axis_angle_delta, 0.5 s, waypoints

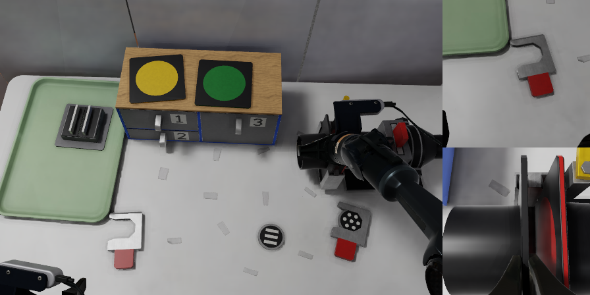R 401 -222 136, 49 2 -87, 7 -100 1, 4. L 101 272 220, 66 -16 -74, -15 -99 8, 100. Camera -17 -7 956, 44 1 -90, 3 -100 0

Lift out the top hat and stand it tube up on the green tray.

right position: 0.0 -0.1 9.7; rotation: 0.66 -0.50 -0.55 0.2; gripper: 0.0
left position: 9.2 -7.8 2.7; rotation: -0.76 0.54 0.35 42.5
